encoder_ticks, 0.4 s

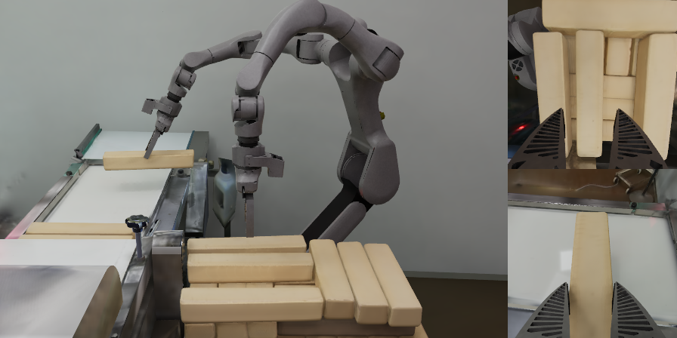R joints 23 -72 -106 -82 122 -43 -32, 627 -483 164, 44 -11 -89, -25 -97 0, 77. L joints -59 -9 -159 -90 26 -29 37, 492 339 187, 0 0 -100, 30 96 0, 90. Camera 977 1682 876, -33 -88 -34, -94 35 0
2311,1228,836,1114,3437,1554,1683,77,1375,1950,243,1021,2347,1713,2472,90

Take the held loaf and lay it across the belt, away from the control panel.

2253,1245,878,1210,3419,1541,1718,72,1375,1950,243,1021,2347,1713,2472,89
